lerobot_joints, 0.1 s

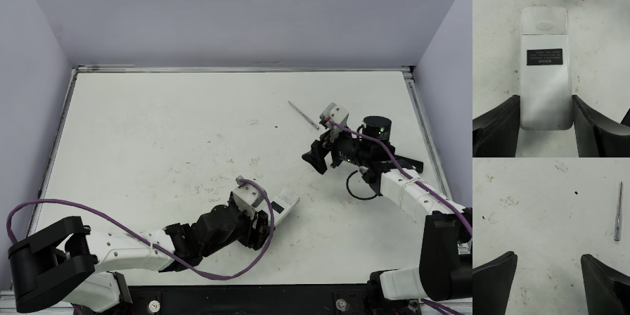R joints 5 81 43 7 -36 -24, 370 -182 128, 63 65 -42, 74 -67 7, 67. L joints -66 80 29 28 -12 -21, 179 -39 98, 55 -74 -38, -71 -66 24, 54. Camera -153 26 947, 51 0 -86, -1 -100 0
{"right_j1.pos": 4.6, "right_j2.pos": 81.5, "right_j3.pos": 42.7, "right_j4.pos": 6.8, "right_j5.pos": -36.2, "right_j6.pos": -24.3, "right_grip.pos": 74, "left_j1.pos": -66.2, "left_j2.pos": 80.4, "left_j3.pos": 29.4, "left_j4.pos": 27.8, "left_j5.pos": -11.7, "left_j6.pos": -21.1, "left_grip.pos": 59}

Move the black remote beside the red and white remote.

{"right_j1.pos": 1.8, "right_j2.pos": 81.6, "right_j3.pos": 47.5, "right_j4.pos": -0.4, "right_j5.pos": -33.3, "right_j6.pos": -14.1, "right_grip.pos": 74, "left_j1.pos": -72.4, "left_j2.pos": 86.3, "left_j3.pos": 33.7, "left_j4.pos": 25.0, "left_j5.pos": -19.8, "left_j6.pos": -11.4, "left_grip.pos": 23}
